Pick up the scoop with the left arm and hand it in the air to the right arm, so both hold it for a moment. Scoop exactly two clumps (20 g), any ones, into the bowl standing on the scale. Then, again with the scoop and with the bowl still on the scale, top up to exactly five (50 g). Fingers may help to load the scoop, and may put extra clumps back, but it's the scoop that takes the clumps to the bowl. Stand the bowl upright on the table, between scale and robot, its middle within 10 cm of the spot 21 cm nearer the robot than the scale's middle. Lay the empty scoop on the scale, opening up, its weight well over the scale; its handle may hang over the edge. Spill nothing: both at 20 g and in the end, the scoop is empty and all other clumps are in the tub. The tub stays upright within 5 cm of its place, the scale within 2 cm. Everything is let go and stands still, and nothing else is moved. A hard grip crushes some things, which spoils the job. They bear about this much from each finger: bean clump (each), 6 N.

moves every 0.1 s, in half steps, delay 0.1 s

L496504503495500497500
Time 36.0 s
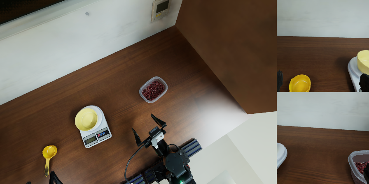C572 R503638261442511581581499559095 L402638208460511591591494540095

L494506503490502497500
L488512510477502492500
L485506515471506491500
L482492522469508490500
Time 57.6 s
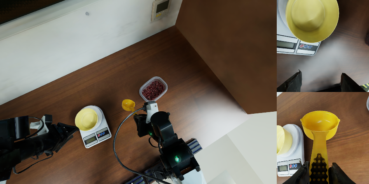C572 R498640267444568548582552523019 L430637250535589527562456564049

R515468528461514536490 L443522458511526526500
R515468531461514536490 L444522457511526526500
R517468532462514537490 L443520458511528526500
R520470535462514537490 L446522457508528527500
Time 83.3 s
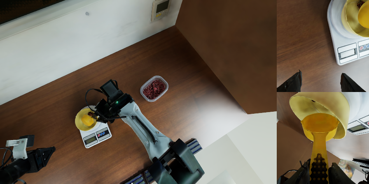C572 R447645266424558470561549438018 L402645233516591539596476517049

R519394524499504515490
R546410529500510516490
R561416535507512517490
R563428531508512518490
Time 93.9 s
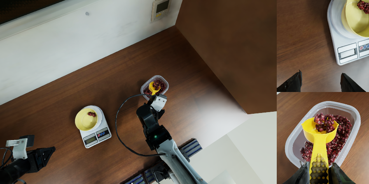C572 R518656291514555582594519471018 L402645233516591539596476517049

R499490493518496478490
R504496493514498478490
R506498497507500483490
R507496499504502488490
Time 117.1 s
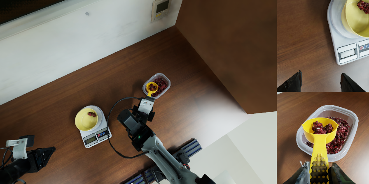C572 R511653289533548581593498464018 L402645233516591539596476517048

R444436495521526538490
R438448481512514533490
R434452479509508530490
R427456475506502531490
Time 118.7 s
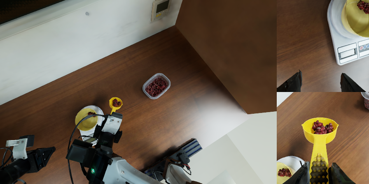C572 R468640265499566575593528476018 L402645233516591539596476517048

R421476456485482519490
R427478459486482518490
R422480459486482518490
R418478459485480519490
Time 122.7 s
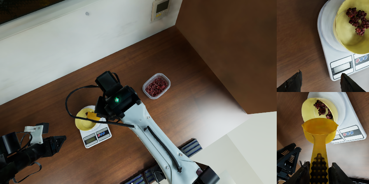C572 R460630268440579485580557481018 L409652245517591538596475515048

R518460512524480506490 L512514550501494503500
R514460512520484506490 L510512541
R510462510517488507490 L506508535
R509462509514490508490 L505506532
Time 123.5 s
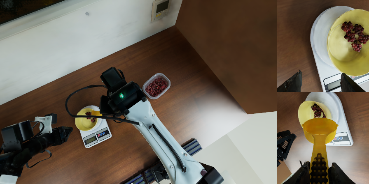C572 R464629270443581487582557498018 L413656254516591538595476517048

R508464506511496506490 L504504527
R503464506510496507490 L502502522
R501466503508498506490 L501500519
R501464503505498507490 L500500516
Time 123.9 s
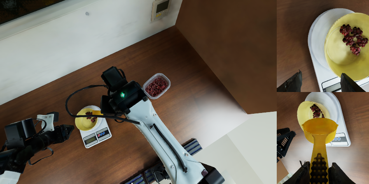C572 R465629271444582487582557501018 L413657256517591538595475517048

R501464503505500507490 L500500516
R500464504505500507490 L500500516
R498466504505500507490 L500500516
R498466504505500507490 L500502516
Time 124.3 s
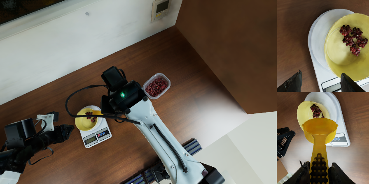C572 R465629271444582487582557502018 L413656256517591538595475517048

R498466504505500507490 L500502516
R498466504505500507490 L499500515
R498466504505500507490 L500502513
R499472502503500506490 L499500515
R501478498 L500500513
R500484496 L500500513
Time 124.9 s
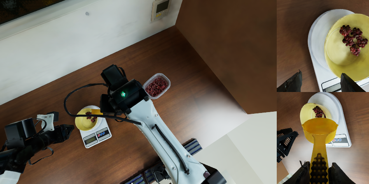C572 R465626272443581489582558502018 L413657256517591538595475517048

R500486496 L500502513
R500486496 L500500513
R500486496 L500502513
R498486495 L500500513
R498486495 L500500513
R498488495 L500500513
R497490496 L500502513
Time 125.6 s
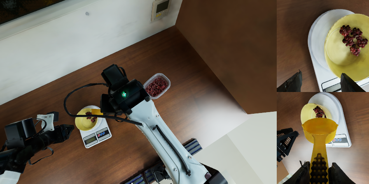C572 R466626272443581489582558503018 L413656256517591538595475517048

R497490496 L500502513
R497490496 L501502512
R497490496 L501500512
R497492496 L501500512
R497492496 L501500512
R497492496 L499500511
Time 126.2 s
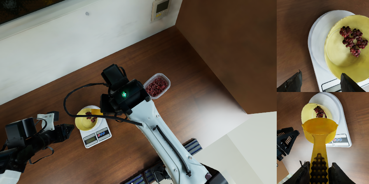C572 R465625271442581489581558503018 L413657256516591539595476517048

R499494497 L500500509
R499494497 L501500507
R499494497 L499500506
R499494497 L499500506
R496496495505496503490 L503510511
R494498494510494503490 L505520516
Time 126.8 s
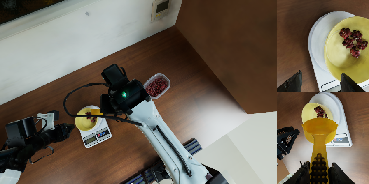C572 R465625271442581489581559503018 L413657257516591539596476517048

R488508493520488504490 L509542525
R484522492528482503490 L514560530
R486540484531478501490 L515568526
R486550484535476498490 L515568519
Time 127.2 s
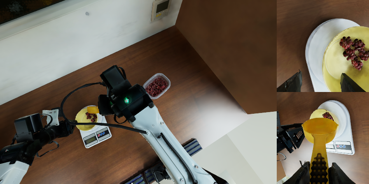C572 R463622272437577497576563515018 L415662263515590541596476516048

R488552484539476496490 L509552509494498499500
R489552487539476496490 L506542501494498499500
R490554488540476494490 L504528497
R491558491541476495490 L505520496
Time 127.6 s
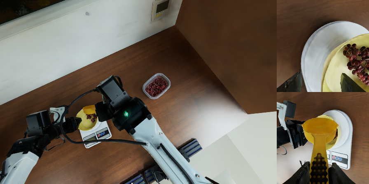C572 R459626271433574505570560539018 L416669266516590540596476517048

R490560493541476495490 L504516493496500500460
R492560494541476495490 L504516493496500500460
R491560495541476495490 L503506490496500500474
R493560496541476495490 L504494488496500500493
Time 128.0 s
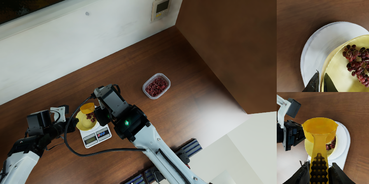C572 R456630271429569514561551561018 L416669266516590541596476517006

R493562496541476495490 L508472477
R493562496541476495490 L512450465
R493562496540476494490 L525448448499502502500
R495558497536478492490 L535450439506506501497
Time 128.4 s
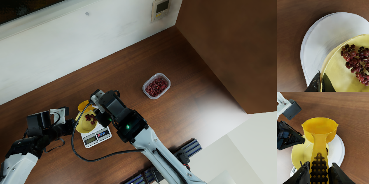C572 R453635273425563520552538577018 L417668262516592536595476518004

R496556495529482493490 L539462435506506501497
R495558497524484493490 L542480429503506499497
R495564497523486492490 L544492426503506499497
R495570497521486491490 L547496416501506498497
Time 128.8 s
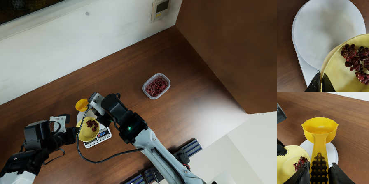C572 R451636274421556525543522588018 L422662254516591538596477515004

R498572492513488489490 L534494436
R498576487510490490490 L535492439503504499497
R495576488512490495490 L538496432503504499497
R492582485511490497490 L546500418503506499497
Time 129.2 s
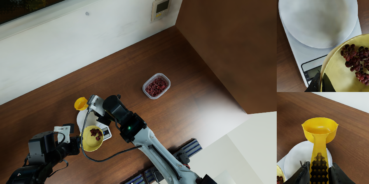C572 R450639276418549528536509593018 L429663242517591537597477511004

R499580481504492493490 L533498438
R498584474502492496490 L530500439503502499497
R493582471504492502490 L535506430500502500497
R492594464504492502490 L544510417500504500497
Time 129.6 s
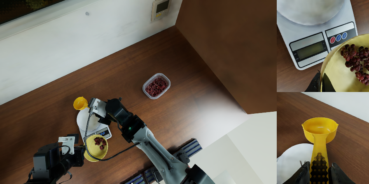C572 R448642277414542530533500594018 L435663232519591537597477507004

R491614452499494506490 L543520419501504498497
R492620446496496512490 L536530424
R500618448489498503490 L525530441498500499497
R505614453484500500490 L516536457
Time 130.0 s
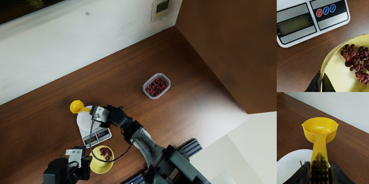C572 R444651273409528530529494595018 L442665220520591537597477503004

R503590461486502504490 L508538472
R504590463487504502490 L505542473
R507588465485504499490 L505538473
R510574473485506494490 L503528477
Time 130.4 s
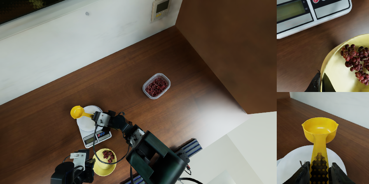C572 R442659268406520527527495596018 L444670217520590538597477503004

R512566482485506494490 L501528480
R513558484488506493490 L500528482
R514562482488506493490 L500530482
R514560482488506493490 L501532478
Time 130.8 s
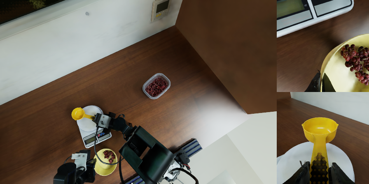C572 R441663267406518527527496596018 L444672217520590539597477503004

R514558482488504493490 L501530480
R515558485487504491490 L501528480
R515554485489504492490 L500528482
R514546487489504492490 L499524481
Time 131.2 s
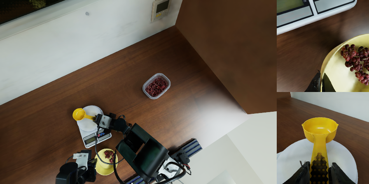C572 R441666266406518528527497596018 L444675216520590539597477503004

R512542486489504492490 L499520481
R512538486490504493490 L500516482
R512538486490504493490 L500516482
R514538487489504492490 L500516482
R512538486490504493490 L500516482
R512538486490504493490 L500516482
R512538486490504493490 L500514484
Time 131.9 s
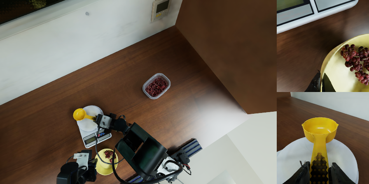C572 R441667266406518528527497596018 L445676216520590538597477504004

R512538486490504493490 L499510486
R514536487490504493490 L499506493
R512536486490504493490 L499506493
R512538486490504493490 L499504493
R512536486490504493490 L498504495
R512538486490504493490 L500504496
R512536486490504493490 L500504496
R514536487490504493490 L500504496
R514536487490504493490 L498504495
R512536486490504493490 L498504495
R512536486490504493490 L500502496
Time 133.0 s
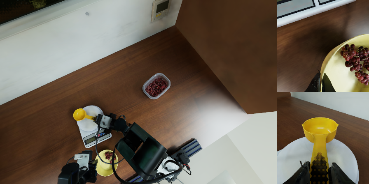C572 R441667266406518527527497596018 L444677214520591537597477504004

R514536487490504493490
R512536486490504493490
R512536486490504493490
R512536486490504493490
R512536486490504493490
R514536487490504493490
R513532489489504494490
R510522494493504496490
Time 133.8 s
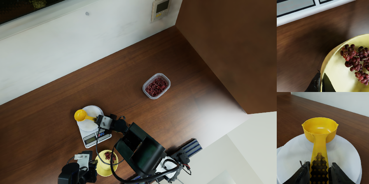C572 R442669265406520527528498596018 L444677214520591537597477504004

R506514497495504497490
R506514497495502497490
R507514495
R507514495495502497535 L500500500500502500540
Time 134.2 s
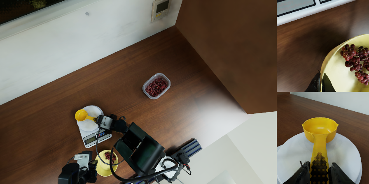C572 R442670265406520528529499596018 L444677214520591537597477505004

R507514495495502497535 L500500500500502500540
R507514495496502495525 L499500502500502500523
R507514495
R507514495
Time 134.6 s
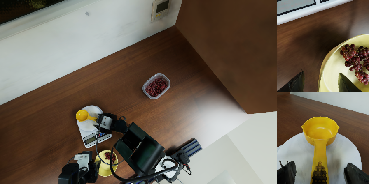C572 R442670265406520528529499596052 L444678214520591536597477505043

R507514495
R521506491 L496486495
R533498486 L492474489
R555468482 L487440482
R569432480 L483412482507500499500
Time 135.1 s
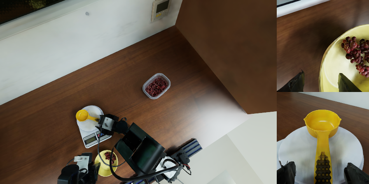C572 R445671263407524528529501596052 L444677210520592533597478505043

R569402485504500505500 L481388492513500498500
R559392484504498505500 L482376504517500498500
R538408484504496505500 L487396507515502497500
R524424488506494506500 L491418509514502496500
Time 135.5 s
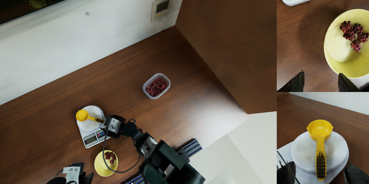C572 R456657261408524530531502595052 L440663203518593532598479506043

R515466490 L496448512511502497500
R511488492 L500462516511502497500
R508500493 L502470517508502498500
R507502495 L500472516508502498500
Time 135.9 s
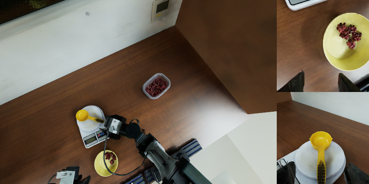C572 R457650260407522529530501595052 L439659203519592534597478505043

R507502495 L500472516506500497500
R507502495 L500472516506500497500
R507502495 L502472517506500497500
R507502495 L501474519508500498500
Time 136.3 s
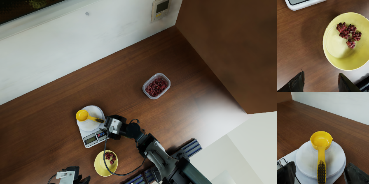C572 R457650260407522529530501596052 L439658203519592534598478504043

R506502497 L502474517508500498500
R504502497 L500474516506500497500
L500474516506500497500
L500474516506500497500
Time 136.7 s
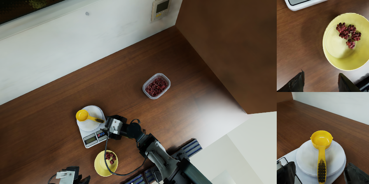C572 R458650260407522528529500596052 L439658203519592534597478504043

L502474517506500497500
L500474516508500498500
L501480514
L501484512
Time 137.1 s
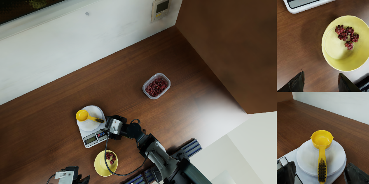C572 R458650260407522528529500596052 L439657203520592535597478504043

L501484512
L501484512
L502484510
L500488509
L500492504
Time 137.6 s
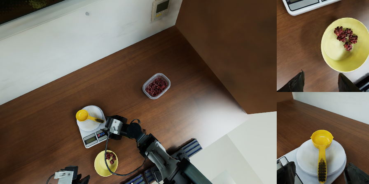C572 R458650260407522528529500596052 L439656204520591536597477504043

L500492504
L500494504
L502494505
L500492504
L500492504
L500494504
L500494504
L500494504
L500494504
L500494504
L502494505
L501494503
L501496503
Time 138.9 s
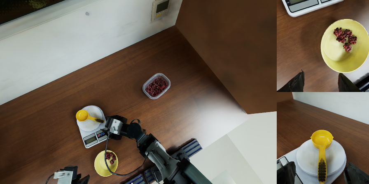C572 R458650260407522528529500596052 L439656204520591536597477503043

hold
hold
hold
hold
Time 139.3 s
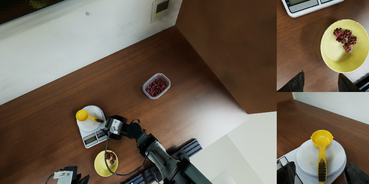C572 R458650260407522528529500596052 L439655205520591537597477503043

done
